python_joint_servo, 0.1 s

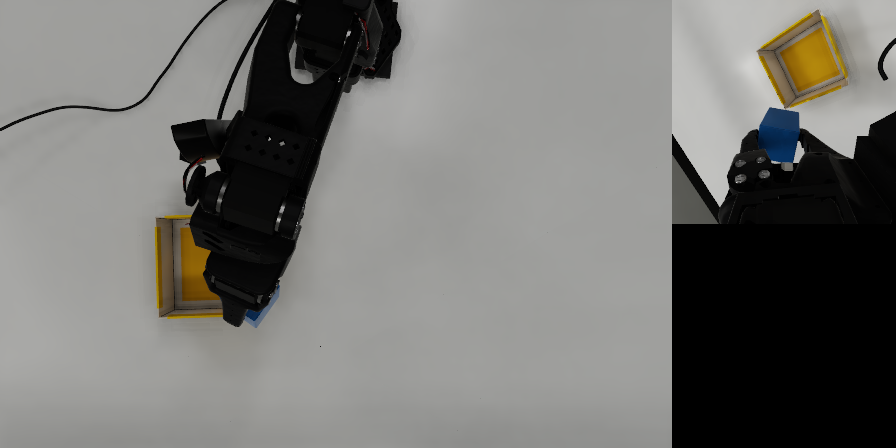R joints 12 2 -24 91 -5, 239 -53 148, 36 -7 -93, -87 33 -36, 36. Camera 192 4 627, -2 1 -100, -10 99 1
arm.servo_j([0.214, 0.029, -0.418, 1.590, -0.083])
arm.gripper.move(0.036)

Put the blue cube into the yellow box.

arm.servo_j([0.308, 0.083, -0.433, 1.599, -0.085])
arm.gripper.move(0.029)
